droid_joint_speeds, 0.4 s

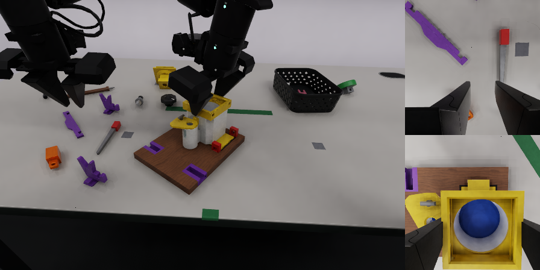R joints 47 117 79 -38 -2 -5, 279 -2 90, 16 21 -97, 81 -59 1, 70. L joints -18 82 45 -41 -2 -14, 250 254 100, 16 0 -99, -5 -100 0, 27. Camera -110 -2 301, 80 2 -60, 4 -100 2

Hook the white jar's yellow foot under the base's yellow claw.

[0.00, -0.01, 0.01, -0.01, 0.00, 0.00, 0.00, 0.00, 0.00, 0.00, 0.00, 0.00, 0.00, 0.67]
